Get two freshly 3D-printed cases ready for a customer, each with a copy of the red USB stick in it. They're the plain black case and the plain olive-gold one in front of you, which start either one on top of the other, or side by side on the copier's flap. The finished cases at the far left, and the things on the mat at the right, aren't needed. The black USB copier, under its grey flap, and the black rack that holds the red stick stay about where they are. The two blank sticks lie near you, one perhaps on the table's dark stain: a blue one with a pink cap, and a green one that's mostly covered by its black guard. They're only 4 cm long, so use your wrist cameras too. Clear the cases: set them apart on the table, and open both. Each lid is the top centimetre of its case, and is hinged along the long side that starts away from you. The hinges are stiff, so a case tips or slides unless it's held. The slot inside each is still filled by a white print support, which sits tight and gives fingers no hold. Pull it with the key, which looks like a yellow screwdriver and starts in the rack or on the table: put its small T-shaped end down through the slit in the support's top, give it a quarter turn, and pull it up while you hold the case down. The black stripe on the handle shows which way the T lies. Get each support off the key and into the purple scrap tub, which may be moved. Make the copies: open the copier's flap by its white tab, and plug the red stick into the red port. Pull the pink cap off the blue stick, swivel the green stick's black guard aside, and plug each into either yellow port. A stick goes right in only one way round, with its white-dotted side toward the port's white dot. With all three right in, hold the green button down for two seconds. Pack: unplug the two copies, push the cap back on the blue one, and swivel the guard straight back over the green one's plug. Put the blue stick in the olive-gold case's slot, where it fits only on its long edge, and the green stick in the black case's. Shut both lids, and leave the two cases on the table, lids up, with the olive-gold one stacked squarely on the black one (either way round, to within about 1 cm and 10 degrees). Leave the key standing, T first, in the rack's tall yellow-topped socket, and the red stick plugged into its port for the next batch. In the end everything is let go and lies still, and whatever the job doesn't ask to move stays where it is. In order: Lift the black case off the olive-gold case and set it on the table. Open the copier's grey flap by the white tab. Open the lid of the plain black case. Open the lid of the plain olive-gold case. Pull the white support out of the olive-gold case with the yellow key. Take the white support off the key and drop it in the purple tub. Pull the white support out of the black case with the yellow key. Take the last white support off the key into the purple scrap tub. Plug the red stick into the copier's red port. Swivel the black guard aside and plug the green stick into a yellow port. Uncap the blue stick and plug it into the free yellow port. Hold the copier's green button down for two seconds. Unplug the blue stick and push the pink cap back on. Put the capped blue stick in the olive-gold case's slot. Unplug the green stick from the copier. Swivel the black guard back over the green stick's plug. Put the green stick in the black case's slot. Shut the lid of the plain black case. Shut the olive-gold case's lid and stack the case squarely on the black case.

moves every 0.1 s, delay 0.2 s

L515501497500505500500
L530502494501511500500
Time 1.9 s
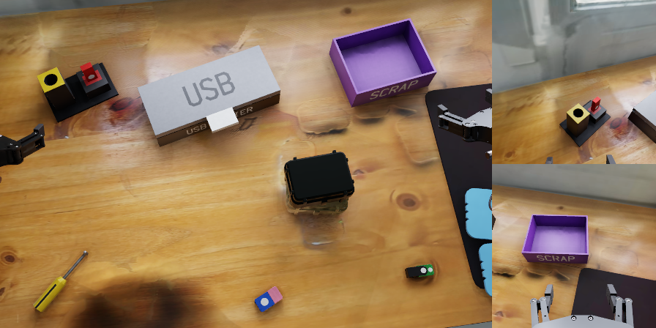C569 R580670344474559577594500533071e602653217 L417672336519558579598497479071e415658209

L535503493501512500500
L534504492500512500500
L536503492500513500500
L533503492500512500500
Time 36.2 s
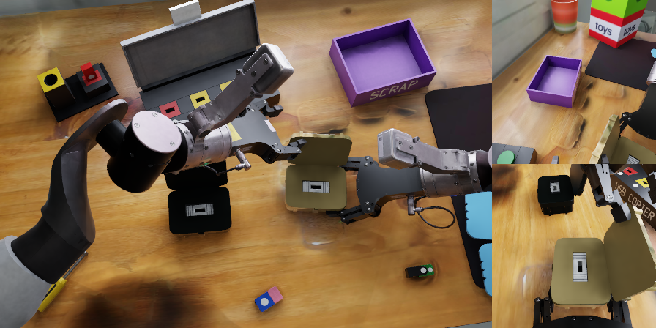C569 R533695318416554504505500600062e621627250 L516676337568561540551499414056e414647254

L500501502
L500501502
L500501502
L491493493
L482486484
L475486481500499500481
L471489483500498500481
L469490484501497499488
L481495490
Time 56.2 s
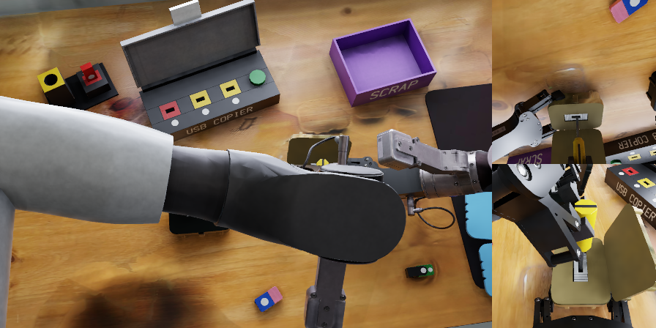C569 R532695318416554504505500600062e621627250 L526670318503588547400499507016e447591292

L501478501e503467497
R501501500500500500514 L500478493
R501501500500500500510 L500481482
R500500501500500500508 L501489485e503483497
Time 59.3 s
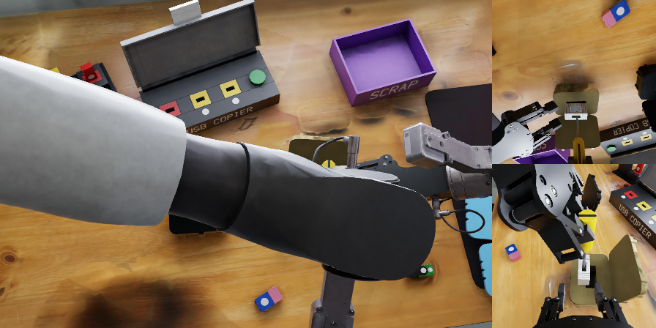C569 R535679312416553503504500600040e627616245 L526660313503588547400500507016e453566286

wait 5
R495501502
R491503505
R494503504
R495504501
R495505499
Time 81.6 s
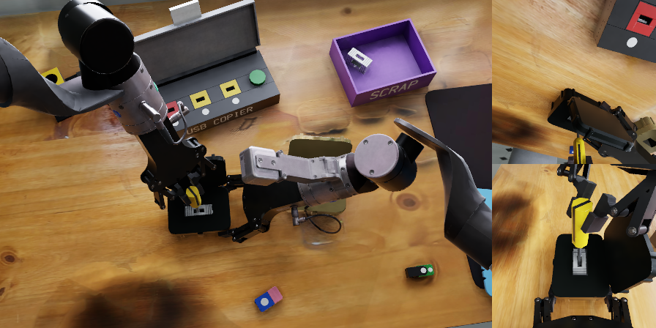C569 R490695310416554491490501599062e601641261 L481672309528588461581500559016e418576282

L502500501500518500490e528492509
L500499501500518501490
L499495501500510501490
L500492500
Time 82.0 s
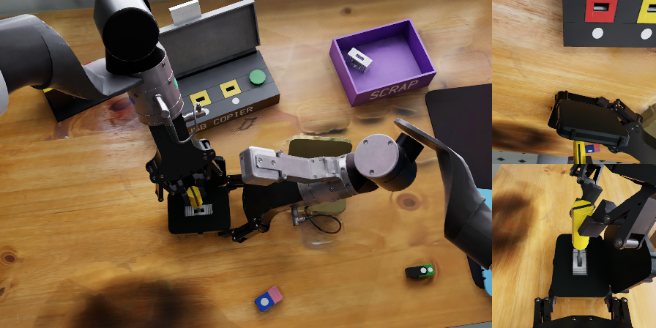C569 R490695310416554491490501599062e601641261 L482672309517588455593500536016e425575285

L501486500e505485497
L501482501e506482496
L500481501
L500481500
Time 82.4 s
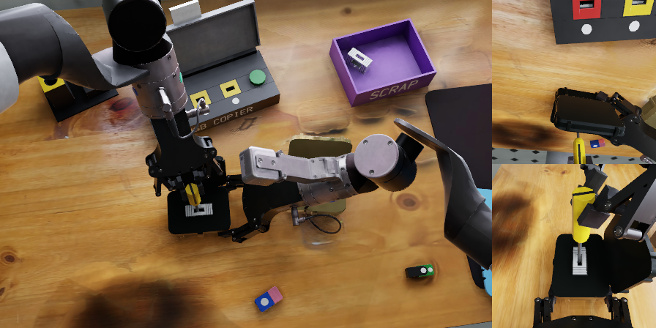C569 R490695310416554491490501599062e601641261 L482668310516588455594501534016e428572285

R501500500500500500514 L501481490
R501500500500500500510 L503481481
R500500500500500500508 L502488487
R500498501 L501495496
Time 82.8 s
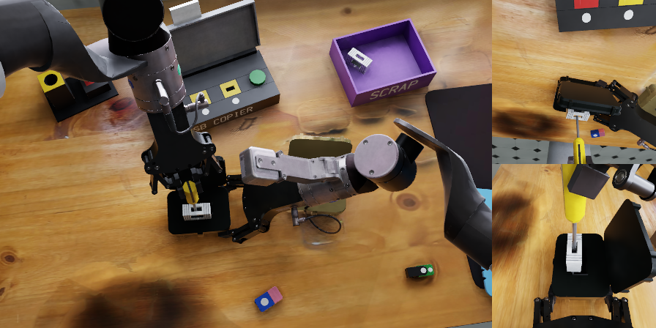C569 R490695310417554491490501599069e602641261 L482661306515588455594501533016e427567283

R511490502
R523483503
R517475501
R505473496
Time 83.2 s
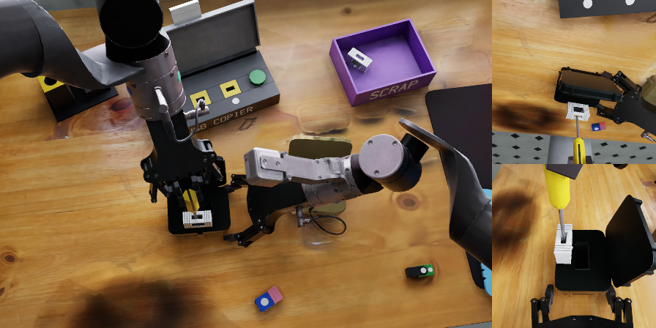C569 R495693309417555491490502599070e604640261 L482660304515588454594501533016e426565282

R499480496
R496484497501500501468
R492484497500500502468
R491482496500500502479
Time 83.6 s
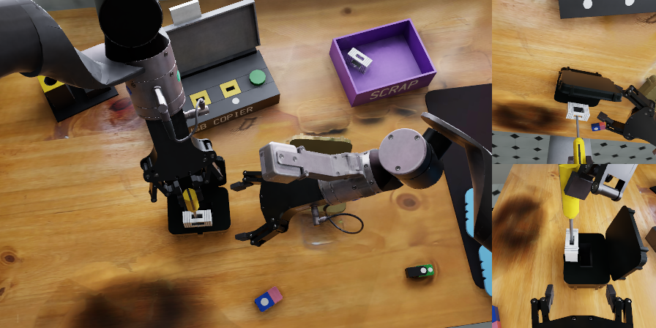C569 R496687307417555491490502600060e608637259 L482660304515588455594501533016e426565282

R493485498501500502495
R494486498
R495489499
R495489499
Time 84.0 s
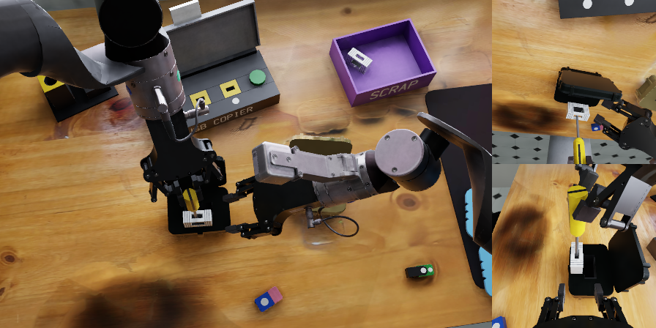C569 R494683306416554491490502599039e608637259 L482660305515588455594501533016e426565282

R495489499
R495489499
R496490500
R497492501
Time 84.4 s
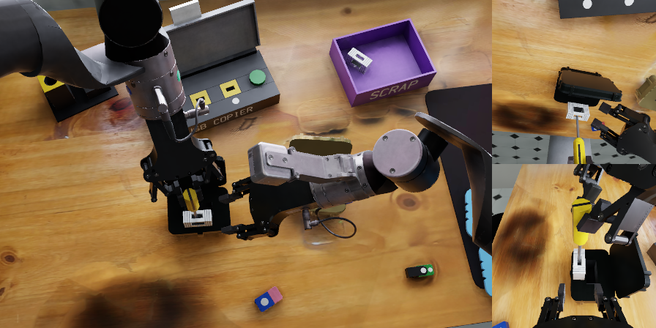C569 R492681305416554491490502599039e608637259 L482660305515588455594501533016e426565282

R498494501
R498494501
R498494501
R499495501
R499495502
R498495502
R498495501
R498494501
R499495501
R499495501
R499495501
R499495501
R499495501
R499496501
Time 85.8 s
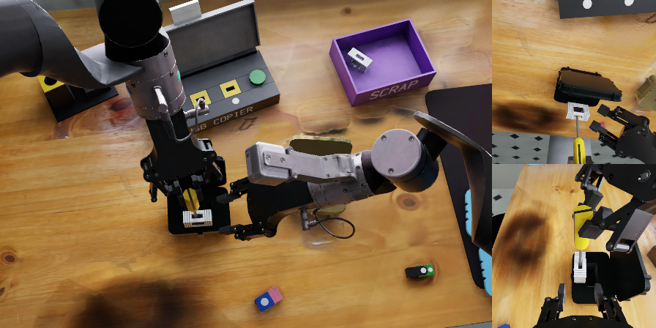C569 R492680305416554491490501599039e608637259 L482660305515588455594501533016e426565282

R499497501
hold
hold
hold
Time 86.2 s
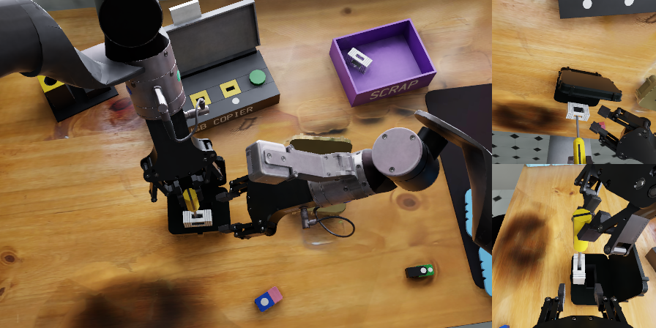C569 R492679305416553491490501600039e608637260 L482660305515588455594501533016e426565282

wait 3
R495501499
R490502498
R493503499
R495505499
R495506500
R494506499
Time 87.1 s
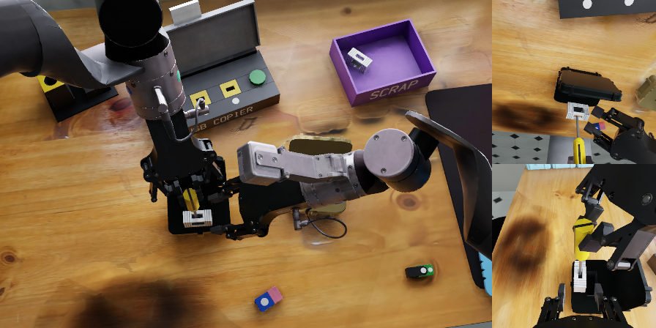C569 R489679305416553491490501599039e606638260 L482660305515588455594501533016e426565282

R494506499
R494506499
R495506499
R497505499
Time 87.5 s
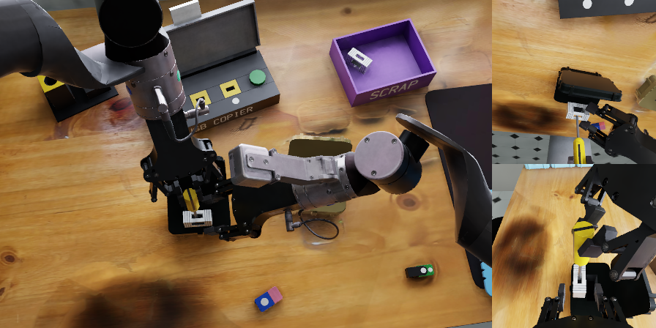C569 R486680304415553491490501599039e605639261 L482660305515588455594501533016e426565282

R499504500499501500470
R500503500499501500470
R500503499500500500481
R500502500500500500493
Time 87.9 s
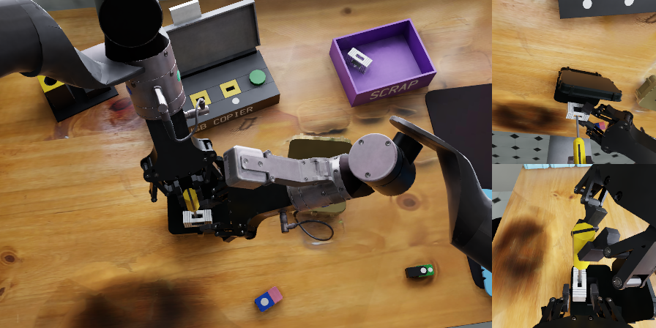C569 R485681304415553491490501600017e604640261 L482660305515588455594501533016e426565282

R500502500500500500493
R500502500500500500493
hold
hold
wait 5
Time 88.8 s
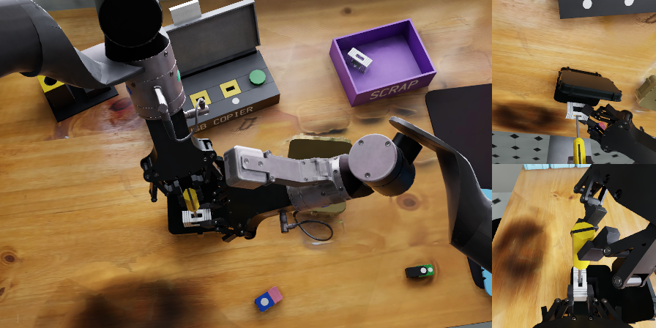C569 R485681304415552491490501600017e604640261 L482660305515588455594501533016e425565281

L501501500500492500490
L501502501500485500490
L499502500500483500490
L499501500500483500490
L498500499500483500490
L498500499500483501490e476505490
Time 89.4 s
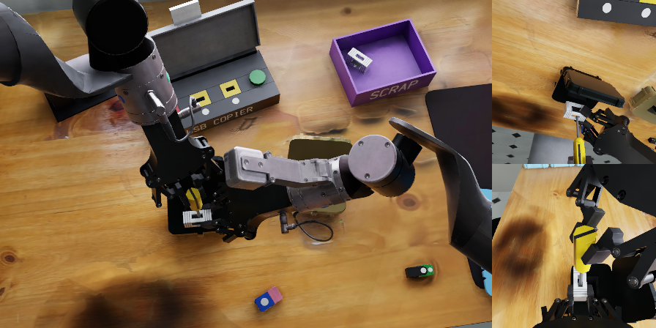C569 R485682304415552491490501600017e604640261 L483661305526588460584500555016e420564279

L498500499499482501490e474509490
L500500499499483499490
L500501499500483499490
L499500498500483500490
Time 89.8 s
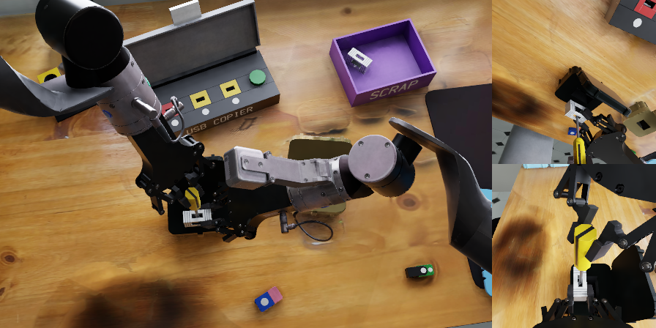C569 R485682304415553491490501600017e604640261 L483661305535588468567501575016e412565274

L498500498500483500490e476511487
L498500499500483500490e474516487
L501500499500482499490
L501500499500483500490
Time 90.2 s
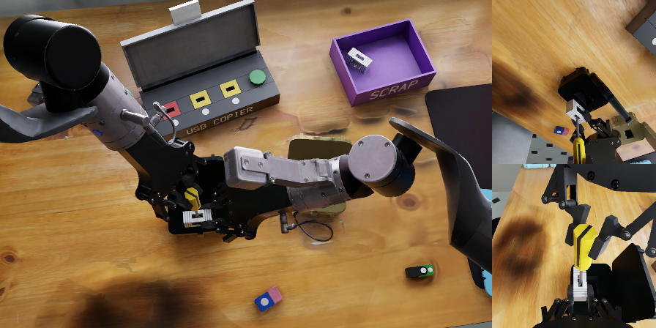C569 R485682304415553491490501600017e604640261 L482661305541588478545501589016e405566270

L500499499500483500490
L499500499500483500490e482513487
L499500499500483500490e481516487
L501500499500483499490
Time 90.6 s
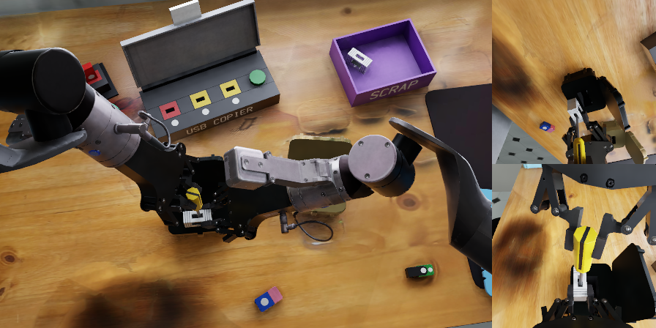C569 R485682304415553491490501600017e604640261 L482661305545589489520501598016e398569265

L501499499500488499490
L500497499500492500490
L500497499500493500490
L500496500500493500490
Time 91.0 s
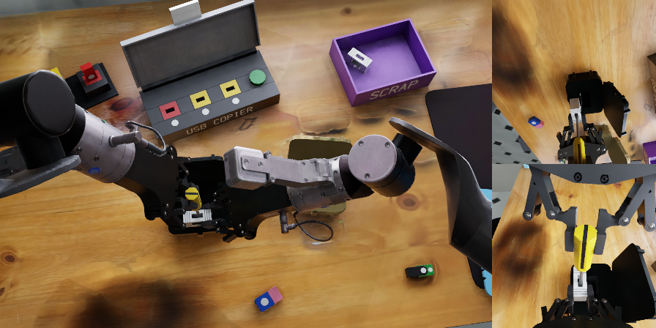C569 R485682304415552491490501600017e604640261 L482660305547588498501501600016e393573261

L501497500500493500490
L501497500501494500490
L501498500500494499490
L500498500500493499490
